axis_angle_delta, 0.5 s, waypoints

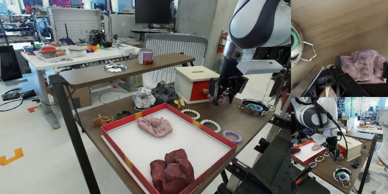R 529 -133 47, 2 0 -100, 31 95 1, 61. Camera 278 428 336, 69 -55 -46, -61 -79 4

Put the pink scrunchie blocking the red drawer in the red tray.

position: -0.8 0.1 0.7; rotation: 0.07 1.00 0.00 1.8; gripper: 2.1
